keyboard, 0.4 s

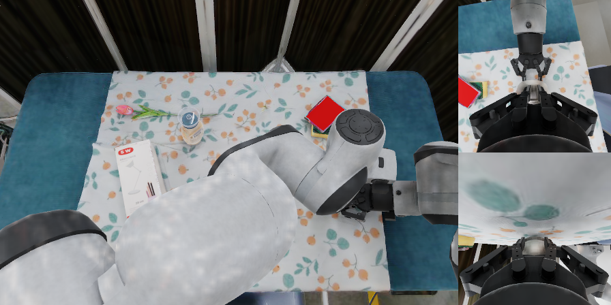R 308 820 194, -85 50 14, -16 0 -99, 46. L 285 704 190, 25 97 -3, -18 1 -98, 16. Camera 843, 1 93 37, 100 -1 0

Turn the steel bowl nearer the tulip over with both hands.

R> f2 z13 L> d8
